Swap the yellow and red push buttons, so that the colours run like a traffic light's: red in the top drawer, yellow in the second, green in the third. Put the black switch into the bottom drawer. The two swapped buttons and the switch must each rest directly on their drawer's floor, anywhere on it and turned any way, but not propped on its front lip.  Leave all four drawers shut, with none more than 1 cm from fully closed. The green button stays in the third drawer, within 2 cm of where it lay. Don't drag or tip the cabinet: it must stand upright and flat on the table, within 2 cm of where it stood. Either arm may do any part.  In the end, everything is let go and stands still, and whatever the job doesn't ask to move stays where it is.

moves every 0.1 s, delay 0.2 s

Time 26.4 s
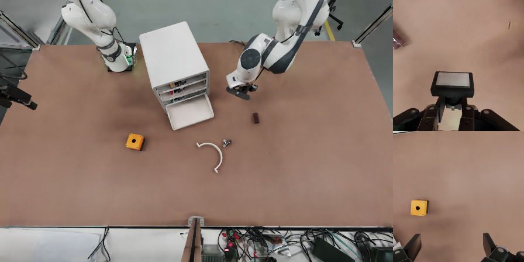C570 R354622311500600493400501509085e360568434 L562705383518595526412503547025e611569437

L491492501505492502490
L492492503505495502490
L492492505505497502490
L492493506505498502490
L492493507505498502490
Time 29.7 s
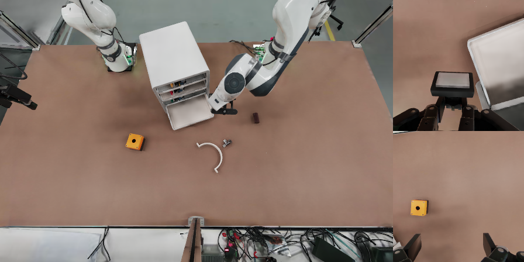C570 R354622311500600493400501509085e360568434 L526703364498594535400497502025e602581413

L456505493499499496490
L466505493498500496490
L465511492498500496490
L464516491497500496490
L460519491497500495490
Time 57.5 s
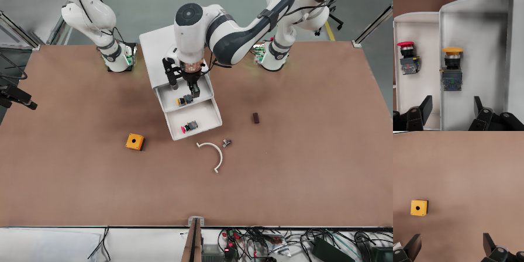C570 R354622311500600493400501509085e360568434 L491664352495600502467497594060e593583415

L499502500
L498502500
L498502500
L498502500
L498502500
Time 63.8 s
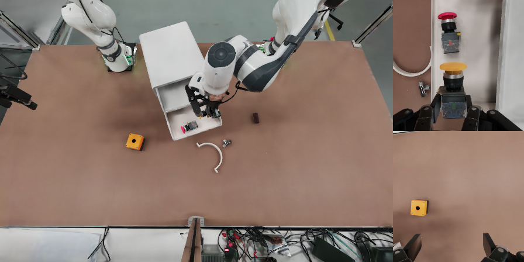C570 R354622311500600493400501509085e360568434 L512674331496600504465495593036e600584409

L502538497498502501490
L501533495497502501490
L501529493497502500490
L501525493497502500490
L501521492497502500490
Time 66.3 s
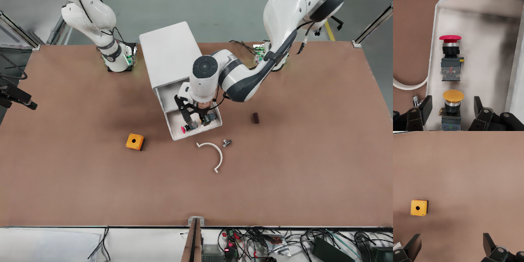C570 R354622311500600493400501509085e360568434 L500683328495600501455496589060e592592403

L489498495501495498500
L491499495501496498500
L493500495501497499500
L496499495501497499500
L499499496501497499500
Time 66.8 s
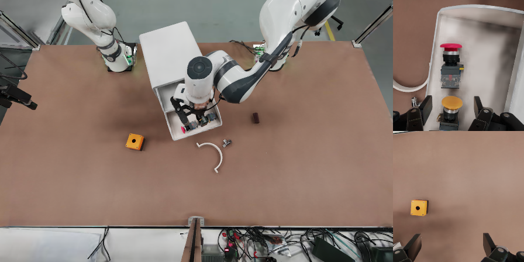C570 R354622311500600493400501509085e360568434 L496683327495600501452497588060e589595402

L500498496501497498500
L500498497
L500498498
L499498498
L499499498
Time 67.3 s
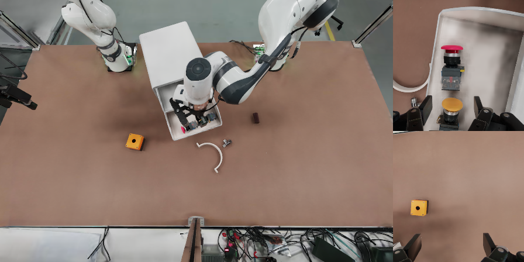C570 R354622311500600493400501509085e360568434 L496683326495600502451496587060e589596401

hold
hold
hold
hold
hold
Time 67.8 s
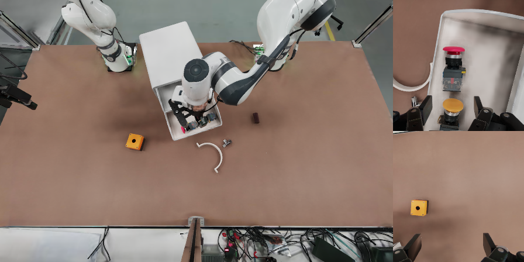C570 R354622311500600493400501509085e360568434 L495682326496600502450496586060e587598401

hold
L495503498500502500500
L490506494
L486513492500503500500
L484519490500503501500
L487524491500503501500
L491526493500503501500
L494523494
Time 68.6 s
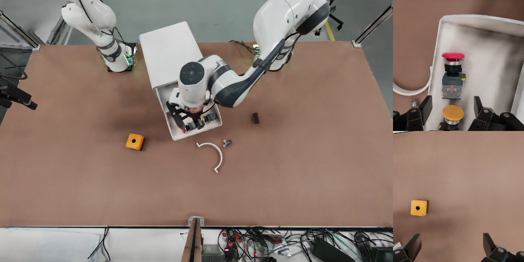C570 R354622311500600493400501509085e360568434 L493685324497600502451497587060e585601399

L495519495500502502500
L496511495499502502500
L496505495499502502500
L496501496499502502460
L496500496499502503460
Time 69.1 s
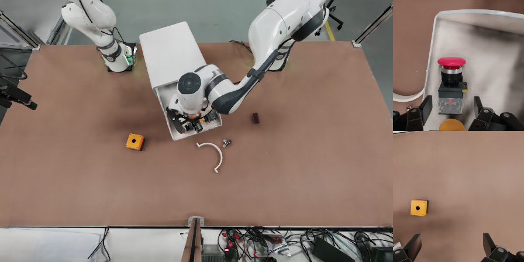C570 R354622311500600493400501509085e360568434 L492693324498600503451497587060e583605397

L496500496499502502460
L496501497499502502460
L497502498499502502464
L498502498499502502464
L499494500500501501464
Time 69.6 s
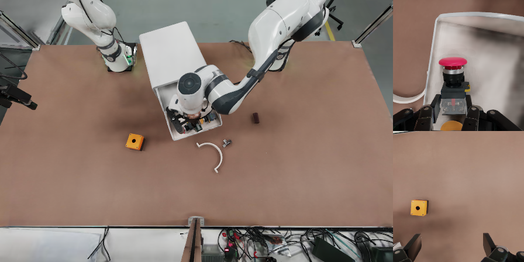C570 R354622311500600493400501509085e360568434 L491693323497600502452497588036e583605397

L500485502
L501468503
L501451504
L502439507
L502432510
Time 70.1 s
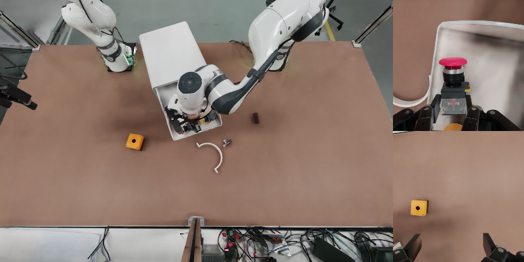C570 R354622311500600493400501509085e360568434 L490692322496600501453497588036e583605397

L502441512
L502453512
L502472511503500500490
L502485511504500500490
L502493511504500500490
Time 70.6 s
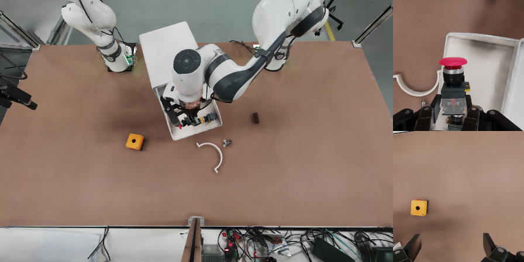C570 R354622311500600493400501509085e360568434 L490671321496600498453500588036e582603400

L502495510504500500490
L502495510504500501490
L502495510504500501490
L501495509504500501490
L502495507
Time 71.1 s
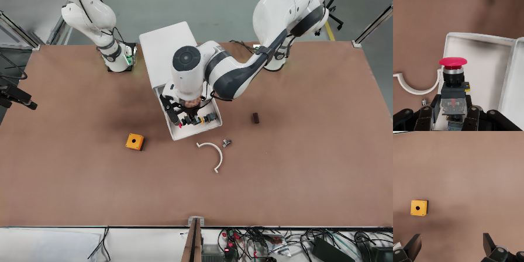C570 R354622311500600493400501509085e360568434 L490670321497600499453500588036e582602400

L502495504
L502496501
L502498500
hold
hold
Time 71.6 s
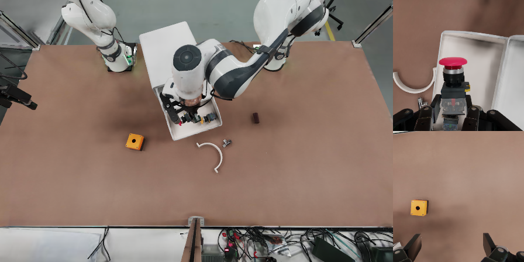C570 R354622311500600493400501509085e360568434 L490669324496600502453496588036e582602400

hold
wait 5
L497501509500501500490
L494501518500503500490
L490500531499505500490
L487499539499506500490
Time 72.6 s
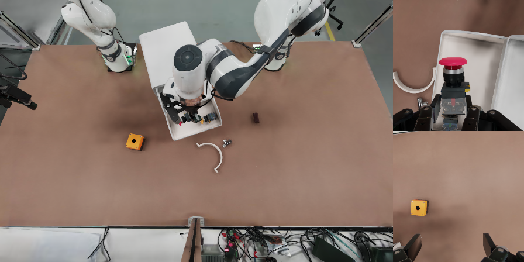C570 R354622311500600493400501509085e360568434 L490668324496600502453496588036e582602400

L488498538498506500490
L488498540497505500490
L488498541497505500490
L487499542497505500490
L489506538498504501490
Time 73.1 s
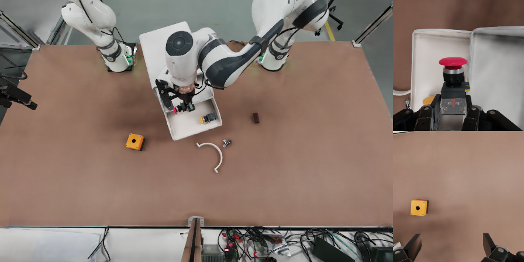C570 R354622311500600493400501509085e360568434 L485668338496600504461495592036e583597405

L490512532498503501490
L494517519
L497519509
L498518501498498501490
L499516498497498501490
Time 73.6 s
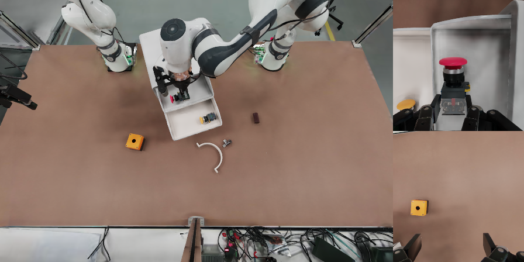C570 R354622311500600493400501509085e360568434 L481672351497600505468495595036e584592409

L499510495497497501490
L499506494497497501490
L499502493497497501518
L499502493497497501518
L499502493497497501518
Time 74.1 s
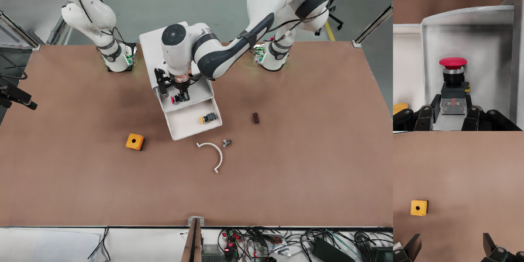C570 R354622311500600493400501509085e360568434 L481676353497600505469495595036e585592409

L500502494498498501512
L501492496
L501481499
L504466493499500500460
L508454487500500500460
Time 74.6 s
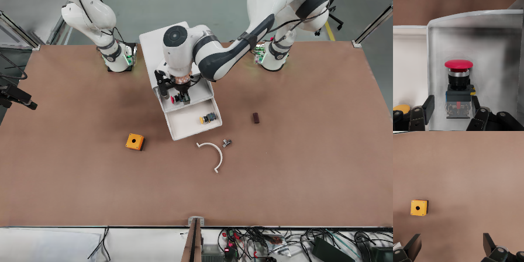C570 R354622311500600493400501509085e360568434 L480676351496600503466495594054e585591409

L515463475501500499460
L519477465502501499463
L521494458503502500478
L515503468504502500489
L512507468504502500500
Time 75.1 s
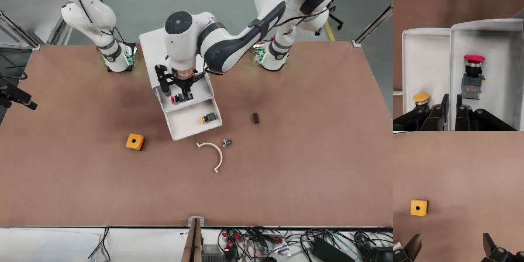C570 R354622311500600493400501509085e360568434 L485665344496600500465499594006e587590410

L510508468505503501500
L511508463505503501500
L507506470505503501500
L508507467505502501500
L509507465505503501500
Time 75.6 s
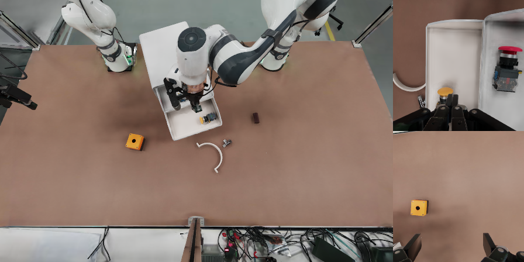C570 R354622311500600493400501509085e360568434 L494666331496600500465499594000e589592406

L511508460505503501500
L507507468504503501500
L508514467504502502500
L509520467504502501500
L512525464504502501500
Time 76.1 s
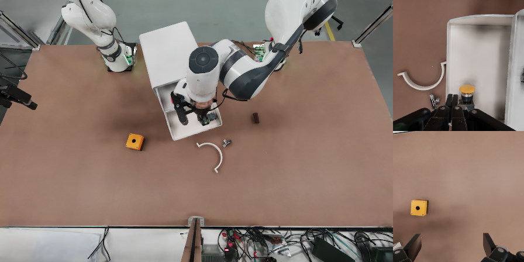C570 R354622311500600493400501509085e360568434 L500667319496600502465497594000e588597400

L509535469505503501500
L505544477505503501500
L501550484505502501500
L497540489503502501500
L495536492502502502500
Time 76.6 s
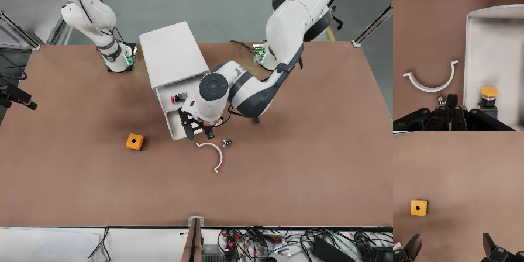C570 R354622311500600493400501509085e360568434 L505677309495600505465494593000e588605394

L495531494502503502500
L496529495501503501500
L498528497501503501500
L498526497
L499521498
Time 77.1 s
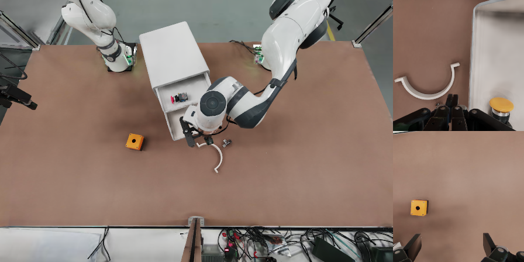C570 R354622311500600493400501509085e360568434 L505688308494600507465491593000e587609391

L500518498
L500516497
L500516497502502501500
L500517497
L499518497
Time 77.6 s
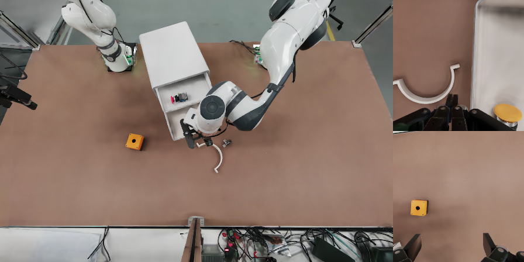C570 R354622311500600493400501509085e360568434 L505693308494600507465491593000e587610391

L498517497
L497514498501503501500
L497511498
L498509498
L498508498
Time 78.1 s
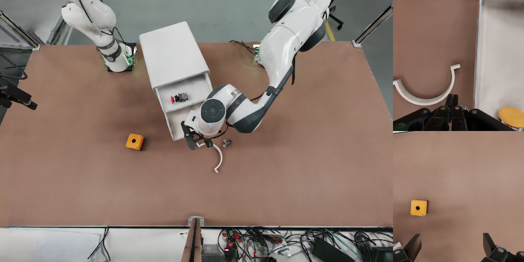C570 R354622311500600493400501509085e360568434 L505696308494599508465490593000e588612390

L498508498
L498507498
L498505498
L498502497
L498499497
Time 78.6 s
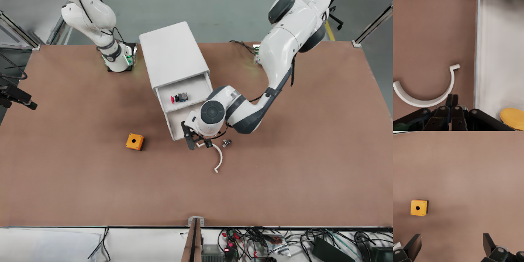C570 R354622311500600493400501509085e360568434 L505698308494599509467490594000e587612390

L498497498
L498497499
L499498500
L499500501
hold
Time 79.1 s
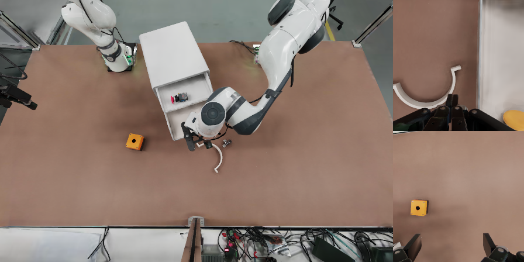C570 R354622311500600493400501509085e360568434 L504698307493599508467490594000e587613389

L502501502
L502500501
L502499501
L502499501
hold
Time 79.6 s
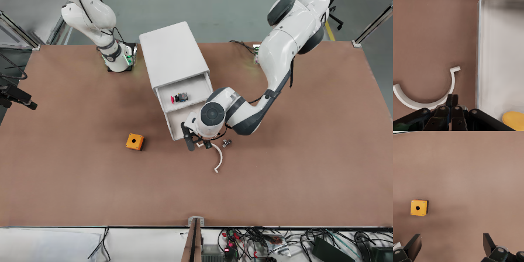C570 R354622311500600493400501509085e360568434 L504699307493599509467489594000e587614389

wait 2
L498500509502499500500
L494500518503500501500
L489501532506500502500
L486502543508499502500
L491502538507498502500
L491500544508498502500
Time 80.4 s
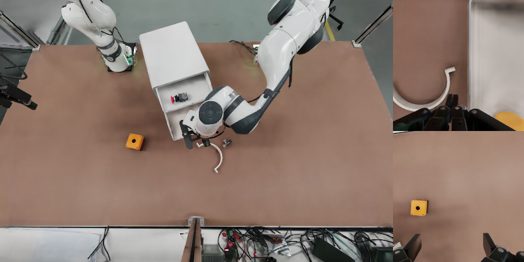C570 R354622311500600493400501509085e360568434 L502699311493599511469487594000e587613389

L491497549509498503500
L493496544508498503500
L492496548508498503500
L491496550508498503500
L493496543507497503500
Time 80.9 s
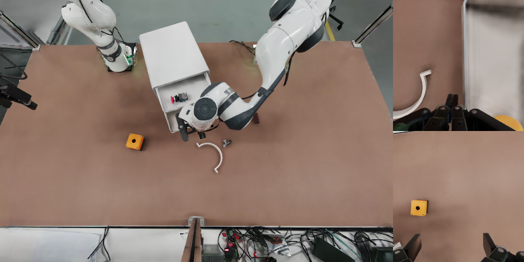C570 R354622311500600493400501509085e360568434 L497700322491598519470479593000e587611390

L491496546508497503500
L490497549508497504500
L493497542507497504500
L492497545507497504500
L491497549508497503500
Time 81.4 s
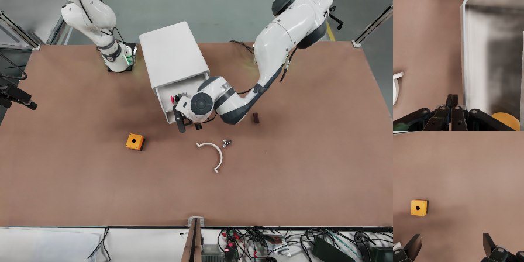C570 R354622311500600493400501509085e360568434 L492700336489595528472470591000e588608392

L493497544507497503500
L491497548508497503500
L490497552508496503500
L493497543507496502500
L493497541506496502500
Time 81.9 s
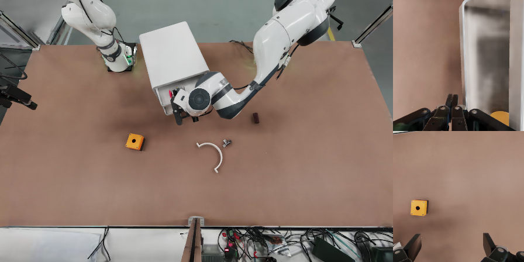C570 R354622311500600493400501509085e360568434 L488700348486593535473462589000e589605393

L494497539506496502500
L495497536505496502500
L496497534504496501500
L496497532502496501500
L497497531502496501500
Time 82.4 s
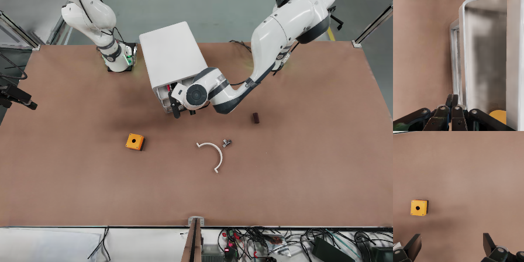C570 R354622311500600493400501509085e360568434 L484701358484590541474456586000e589604394

L497497531501496501500
L497497531501496500500
L498496529501496500500
L498496528501496500500
L500497523501496500500
